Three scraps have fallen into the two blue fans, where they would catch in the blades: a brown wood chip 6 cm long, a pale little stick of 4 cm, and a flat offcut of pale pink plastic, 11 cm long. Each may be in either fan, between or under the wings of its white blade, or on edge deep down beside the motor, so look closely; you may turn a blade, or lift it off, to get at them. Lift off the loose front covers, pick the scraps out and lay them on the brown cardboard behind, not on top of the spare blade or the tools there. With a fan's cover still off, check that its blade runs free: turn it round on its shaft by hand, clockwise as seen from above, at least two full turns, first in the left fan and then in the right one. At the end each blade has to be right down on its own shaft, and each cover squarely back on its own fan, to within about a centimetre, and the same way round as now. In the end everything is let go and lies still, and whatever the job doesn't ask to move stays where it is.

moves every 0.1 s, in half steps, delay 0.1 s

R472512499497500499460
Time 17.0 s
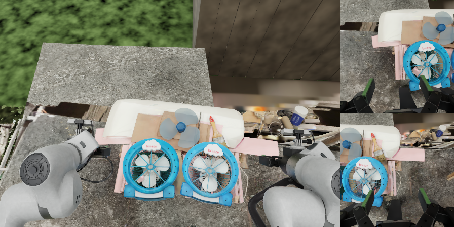C560 R598696312503589546600499494086e575652164 L431697321503588547600500494086e439652172

R445526500494500501460
R445526500494500501460
R429530500492500502460
R423532501492502502460
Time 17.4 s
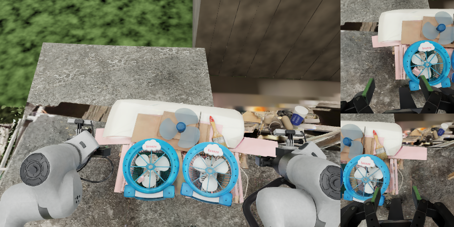C560 R593699312504590544600498495058e575652164 L431697321503588547600500494086e439652172

R411536501490502503468
R429530500492502502478
R427532499492502502488
R425534500492502502500
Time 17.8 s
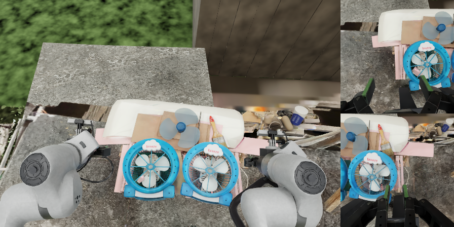C560 R582704312503592540600498496023e576650166 L431697321503588547600500494086e439652172

R413538500492502502500
R429530503493502504500
R427532504493502504500
R423532506493502504500
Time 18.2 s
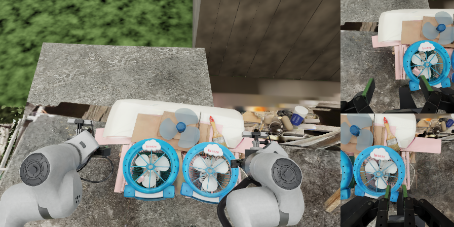C560 R571709311503593536600498497022e577648168 L431697321503588547600500494086e439652172

R412536505492502502500
R428530506494502501500
R424530507492502502500
R420528508493502504500
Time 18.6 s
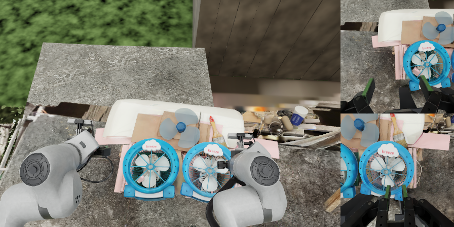C560 R561715311503595532600498497022e578644172 L431697321503588547600500494086e439652172

R409530509491502505500
R424522507493502504500
R421524509492502502500
R416526510490504503500
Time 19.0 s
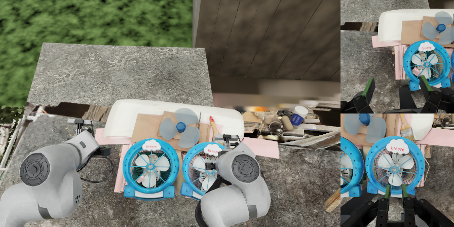C560 R550720310503596529600498498022e578640177 L431697321503588547600500494086e439652172

R405530509490504503500
R421524509491502505500
R416526510491502505500
R414528509491502505500
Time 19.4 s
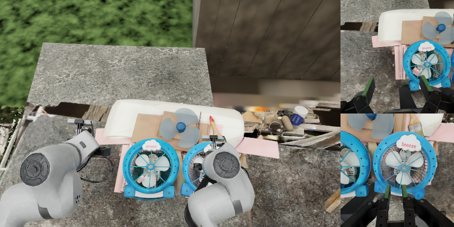C560 R540725310503597525600498498022e576636184 L431697321503588547600500494086e439652172

R402532508490502503500
R418526509490502503500
R415528508490502503500
R412530510489504506500
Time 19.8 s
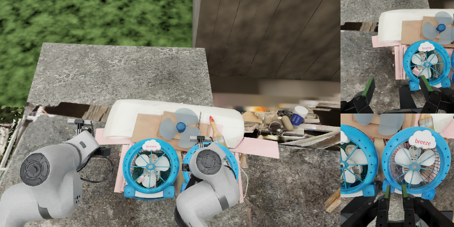C560 R528731311503598521600497499022e573632193 L431697321503588547600500494086e439652172

R402532508489504504500
R418526509491504505500
R416528510490502503500
R415530512490504503500
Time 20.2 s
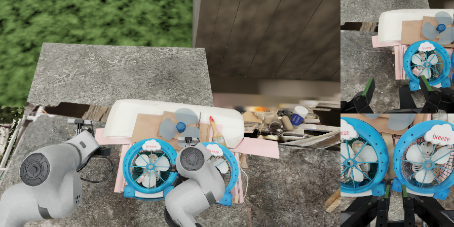C560 R518735310502599517600498499022e571629202 L431697321503588547600500494086e439652172

R407534514489504501500
R424526515492502502500
R425530516491502500500
R423532517491502500500
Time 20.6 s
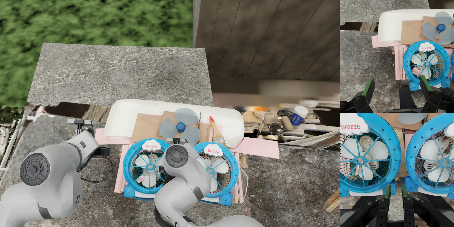C560 R506740309501599512600500499022e568627212 L431697321503588547600500494086e439652172

R414538518491502500500
R426530515492502502500
R425534516492502502500
R425536516491502500500
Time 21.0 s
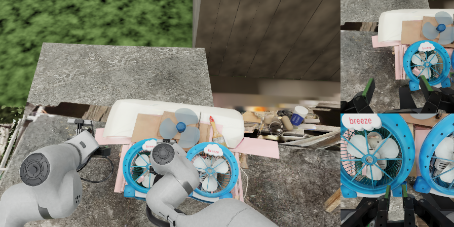C560 R496746310501600508600499500022e565626225 L431697321503588547600500494086e439652172

R423538517491504500500
R425536514492504502500
R435532515492504502500
R444526515492502502500
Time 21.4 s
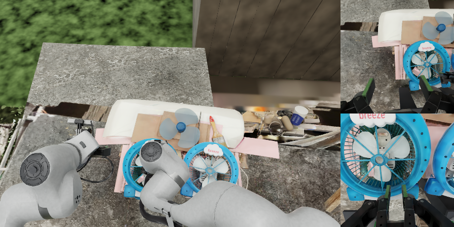C560 R486752310501600504600499500022e564628239 L431697321503588547600500494086e439652172

R452520513495502503500
R460516511
R465512508
R470508507500502500500
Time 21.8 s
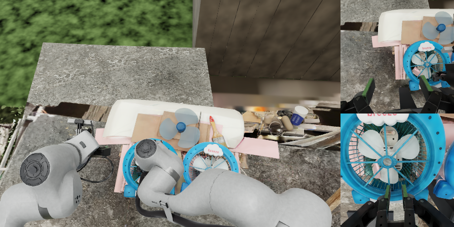C560 R482755311500600501600500500022e563630247 L431697321503588547600500494086e439652172

R472506506
R474506507499502498500
R477504508
R482502510
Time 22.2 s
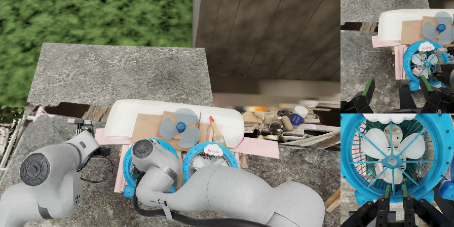C560 R479757310499600500600501500022e562632251 L431697321503588547600500494086e439652172

R489500509
R494496510
R498494508
R499494510
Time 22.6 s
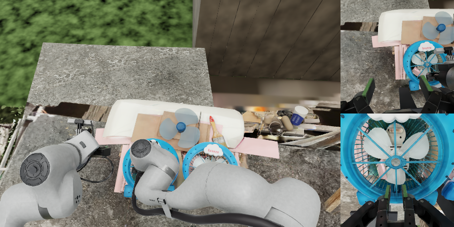C560 R477758311499600499600501500022e562632253 L431697321503588547600500494086e439652172

R500494509
R501494506
R502496504
hold
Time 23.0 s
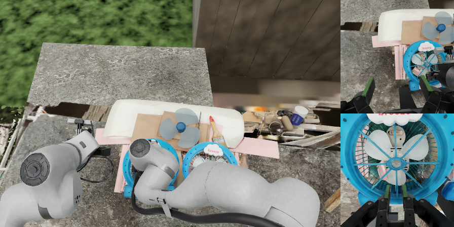C560 R477757312500600500600500499022e562633253 L431697321503588547600500494086e439652172

hold
hold
hold
hold
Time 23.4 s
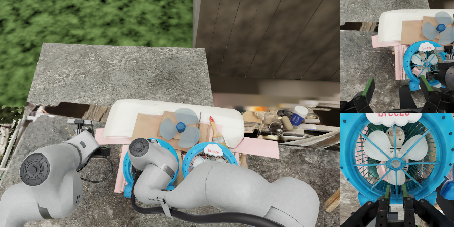C560 R477757312500600500600500499022e562633254 L431697321503588547600500494086e439652172

R498524501
R498546501
R496560500
R491566500
R489558501499502507500
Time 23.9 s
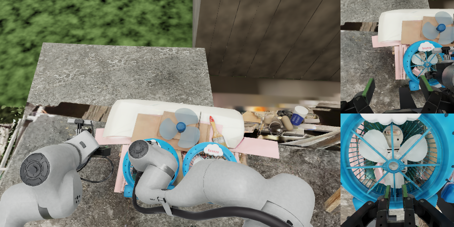C560 R478762312503600500600497499022e561634257 L431697321503588547600500494086e439652172

R489548501499502507500
R489530501501500506500
R489514501501500506500
R489504501503500505478
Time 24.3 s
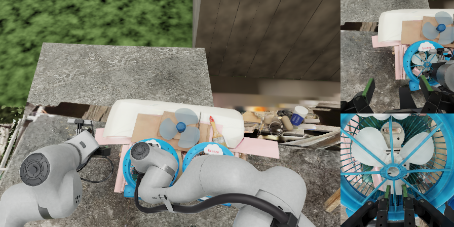C560 R478769312502600499600498499022e560637262 L431697321503588547600500494086e439652172

R489498501503500505478
R490498503503500505481
R492498502503500505491
R494500501503500505495
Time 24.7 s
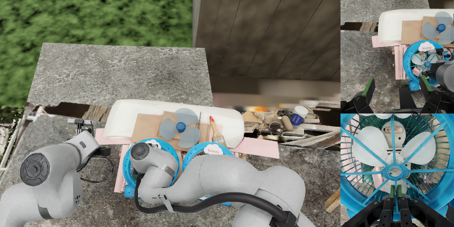C560 R477770312502600499600498499004e559637262 L431697321503588547600500494086e439652172

R496500500502500504495
R501502497501500502495
R503502496
R503502496
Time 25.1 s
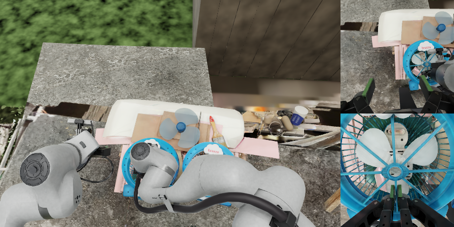C560 R476769312500600500600500499004e559637262 L431697321503588547600500494086e439652172

R503502496
R503500496
R504484498
R504466498
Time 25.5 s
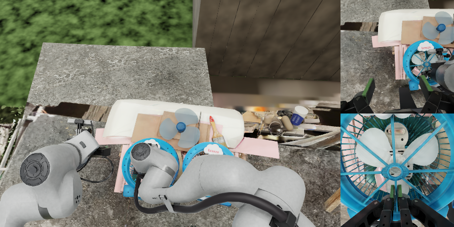C560 R476770312500600500600500499004e560637262 L431697321503588547600500494086e439652172

R502438499
R501412497
R504390495
R509378495
R511388496
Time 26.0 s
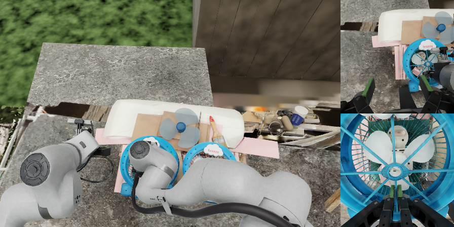C560 R475761312499600501600502497005e561634257 L431697321503588547600500494086e439652172

R539408497496496497495
R565426494496494497495
R579444493496494497495
R597462490495494496495
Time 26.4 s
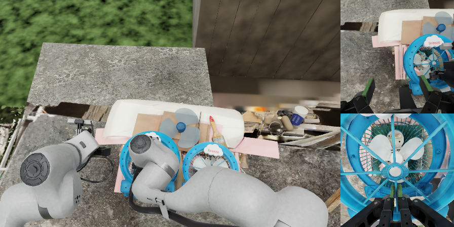C560 R478749313498600501600502497005e563630246 L431697321503588547600500494086e439652172

R607474487495496496495
R613480486496496497495
R586482487
R585482488
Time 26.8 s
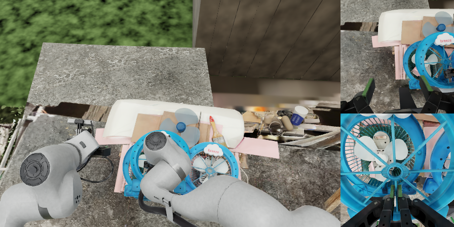C560 R492747313499600500600501496005e565627237 L431697321503588547600500494086e439652172

R586482487
R596484488
R577484490
R579484491
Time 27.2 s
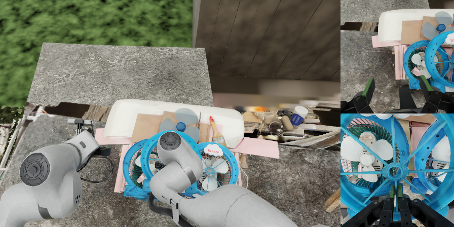C560 R503747313500600500600500496005e566626228 L431697321503588547600500494086e439652172

R581484490
R593486490
R602486490 L511516499497502499460
R603486489 L520534496494502501460
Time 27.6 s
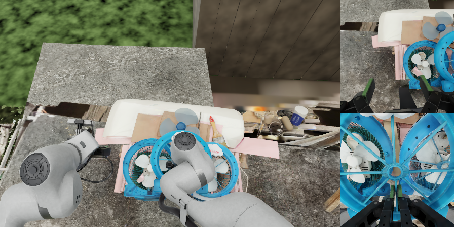C560 R515747313500600500600500496005e568626222 L431697321503588547600500494084e439652172

R603486489 L531548494491504500460
R571484488 L530538497494504501460
R570484486 L540546498493504499462
R575486486498494501495 L547554499491504500471
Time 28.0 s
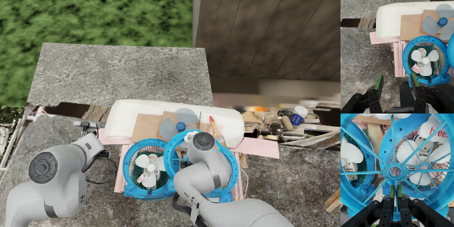C560 R529747313500600501600500496005e570626215 L433703320502590543600501492050e439651172

R589486488498494501495 L558568498488504500480
R568486487 L547552502493504499489
R571486488 L549556503493504499500
R576486488496494502495 L551560502492504498500
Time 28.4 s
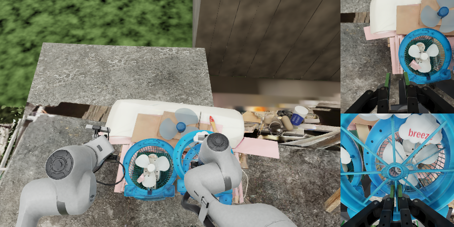C560 R541747313501600501600499496005e571627211 L439711318502593537599502489025e438649174

R590486489496494502495 L559570499490504499500
R601486488496494502495 L564576499490504499500
R605486488497494499495 L564580499488504500500
R605486488497494499495 L564580499488504500500
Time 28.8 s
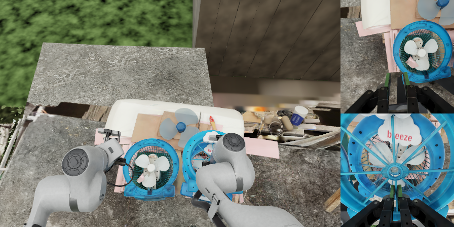C560 R555747313499600501600501496005e572627207 L446723317503595530599502486025e437645179

R576486488496494497495 L549556503492502498500
R576486488496494497495 L549556503492502498500
R574486489496492497495 L547556502492502498500
R577486490497492499495 L548558501492502498500
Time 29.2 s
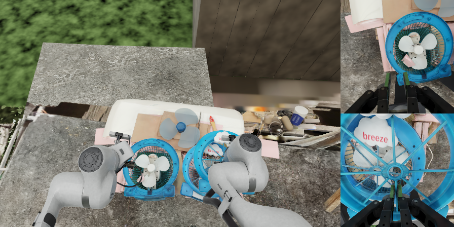C560 R565747312499600501600501496005e573628206 L452731316503597525599501483025e436641185

R574486489497494499495 L547554499493502499500
R554486491497494499495 L538538502
R545486491496492497495 L533532502496500497500
R538486490496492497495 L531526503496500497500
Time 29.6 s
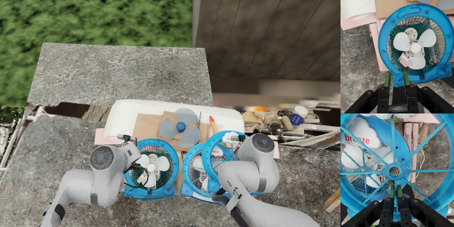C560 R574747312499600501600501495005e573628205 L456739316502598520598501481025e436637191

R536486491496492497495 L529524502
R534486491497494499495 L529522502
R534486491497494499495 L527518503499500498500
R532486492497494499495 L527518503
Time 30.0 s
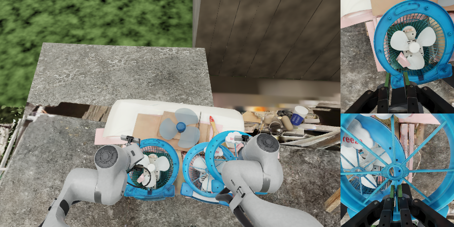C560 R578747312499600501600501496005e573628205 L458742315503598518598501480025e436635195

R532486492497494499495 L527518503499500498500
R532486492496494497495 L527516503
R525486491496494497495 L523512504
R518486492496492497495 L519506506
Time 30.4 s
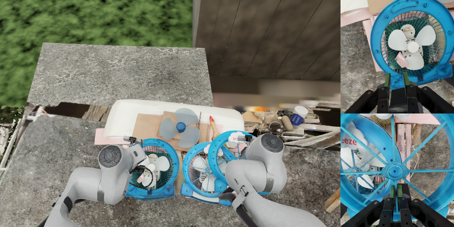C560 R581747312499600501600501495005e573628205 L460745315502599516598501479025e436633198

R513486491497492499495 L516502505
R511488491497492499495 L516498505
R511488491497494499495 L516498505
R511486491497494499495 L516498505
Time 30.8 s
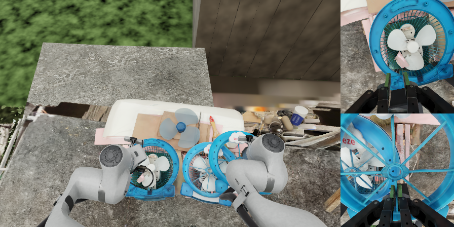C560 R581747312499600501600501496005e573628205 L460746315502599516598501479025e436633199

R510488492 L514498504
R507488496 L508500502
R502492499
R499496503
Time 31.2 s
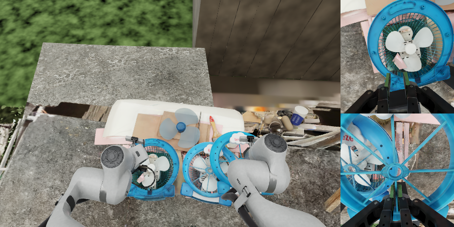C560 R583746311500600500600500498005e572628203 L462745316503598517598500480025e436633199

hold
R497500504
R497500504
R497500504
R499502503
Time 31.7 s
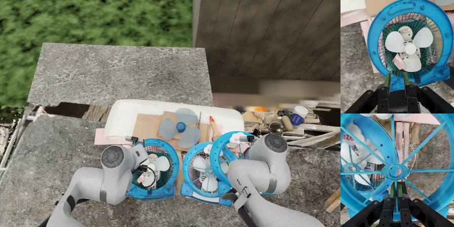C560 R583745311500600500600500499005e572628203 L462745316503598517598500480025e436632199

R499502503
hold
hold
hold
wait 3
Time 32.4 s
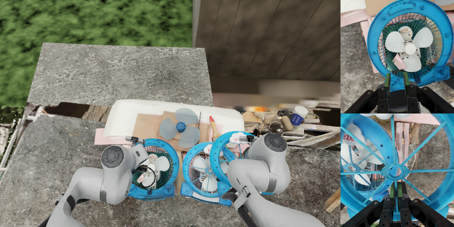C560 R583745311500600500600500499005e572628203 L462745316503598517598500480025e436632199

hold
hold
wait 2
L503514494498506508500
L508528486495510516500
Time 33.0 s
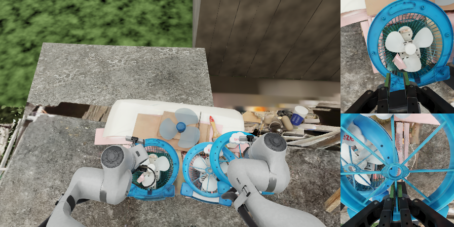C560 R583745311500600500600500499005e572628204 L462745316503598517598500480025e436632199

L515548478493518529500
L515562473492522539500
L515568473492524543500
L513568477492524543500
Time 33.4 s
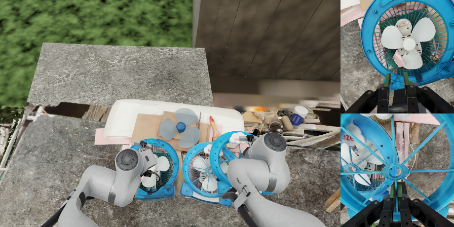C560 R583745311500600500600500499005e572628204 L466751311492599514595512472025e439631203

L505550488492516532500
L503544494495514528500
L502536499496514525500
L503532501495514523500
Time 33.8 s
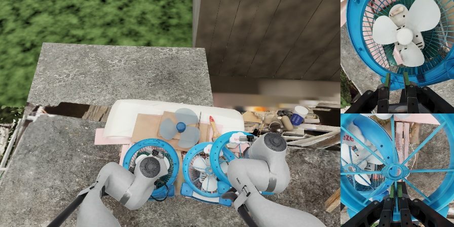C560 R583745311500600500600500499005e572628204 L468760307478597512589526462025e445629210

L504528500495512521500
L501518506497508515500
L498514505498506513500
L497512506498506513500
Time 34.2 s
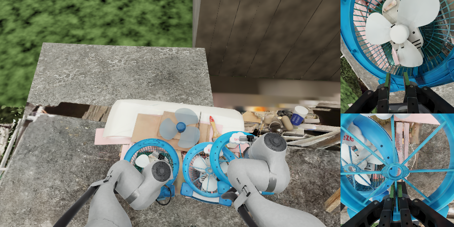C560 R583745311500600500600500499005e572628204 L470764305470595512584532457025e448627216

L497512506499506514500
L496514505497506515500
L497514504497506515500
L496510505497506515500
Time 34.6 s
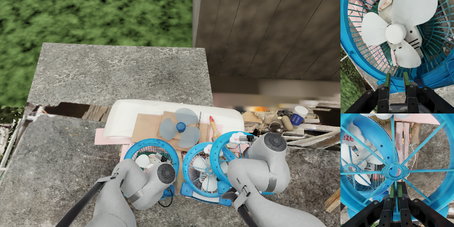C560 R583745311500600500600500499005e572628204 L470767304467593512581535454025e450627219

L492504507498504513500
L489500509499502510500
L487496509499500507500
L485494510499500507500
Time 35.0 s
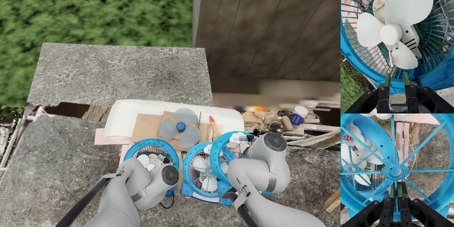C560 R583745311500600500600500499005e572628204 L471769304465593512580537452025e451627222

L485492510500500509500
L489494509499500507500
L494496506
L496498502
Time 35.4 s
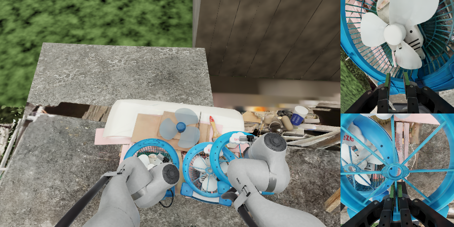C560 R583745311500600500600500499005e572628204 L470768305462592512578539452025e451627223

hold
hold
hold
hold
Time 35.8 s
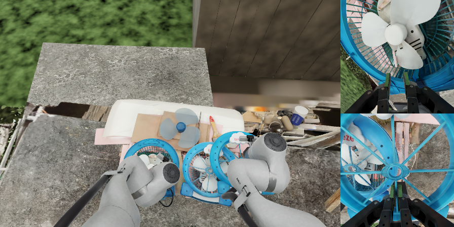C560 R583745311500600500600500499005e572628204 L470768305461592512578539452025e451627224

L494512501500500500492
L489522501500500500492
L485532501500498500494
L489536501
L496534502
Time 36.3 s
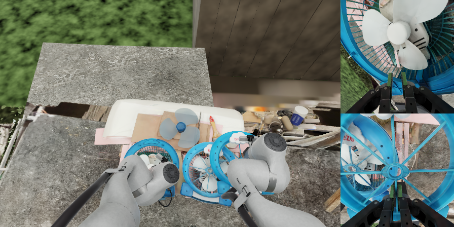C560 R583745311500600500600500499005e572628204 L467769306459590512577541452017e452626226

L501530502501502493500
L502528504501502493500
L504522503503502494500
L503522501503500494500
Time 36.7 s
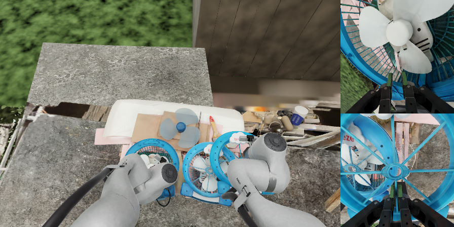C560 R583745311500600500600500499005e572628204 L465773306459590511577541452017e452626231

L503524501502500495500
L503522501501502493500
L504518500501502493500
L507512501501502493500
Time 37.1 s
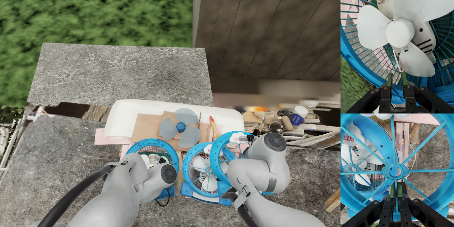C560 R583745311500600500600500499005e572628204 L465775306459590511577541452017e452626234

L509508500502500495500
L509506500503500494500
L509506500503502494500
L506506499
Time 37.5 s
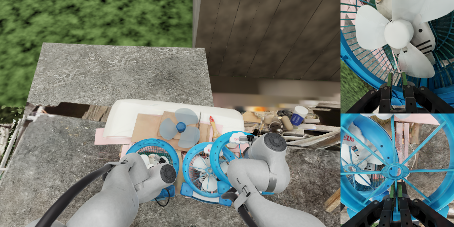C560 R583745311500600500600500499005e572628204 L465776306460591511578540452017e452626235

L501504497
L498504496
L498502496
hold
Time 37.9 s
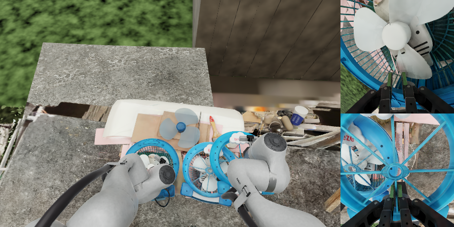C560 R583745311500600500600500499005e572628204 L466777306462592512578539452017e452626235

hold
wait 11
L500498500503494501500
L500498500504488500500
L500498500508482498500
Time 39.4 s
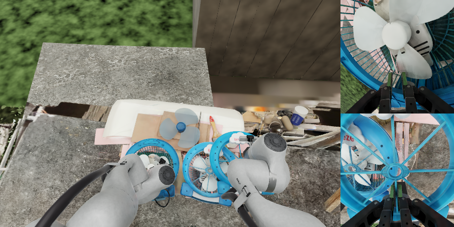C560 R583745311500600500600500499005e572628204 L466777306462592512579539453017e452626235

L499498498508478498500
L499498498510474497500
L499500498510472497500
L498500496510474497500
